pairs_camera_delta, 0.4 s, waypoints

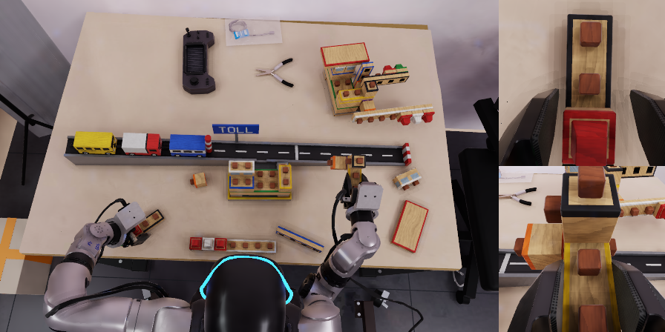R 255 28 883, 3 -81 58, 100 4 -1, 31. L -283 163 965, 40 3 92, 61 74 -29, 51. Camera 985, 0 -34 -94

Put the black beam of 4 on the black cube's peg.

R: position x=+0 y=+0 z=+0 rotation rx=-0.1 ry=+0.0 rz=+0.0 grip=-31 | L: position x=+2 y=-4 z=+7 rotation rx=+1.2 ry=-0.3 rz=+0.1
